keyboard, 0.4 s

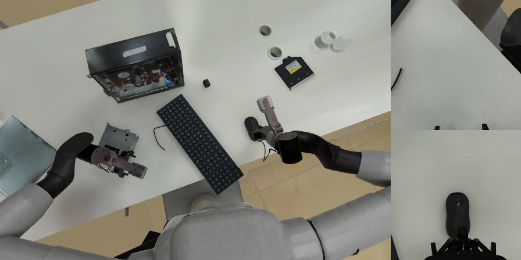R 257 908 197, -7 90 43, 95 -7 31, 0. L -274 969 57, 23 97 -11, -34 -2 -94, 71. Camera 1006, 0 98 21, 100 0 0

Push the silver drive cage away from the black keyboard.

L> a20 w2 i2 e4
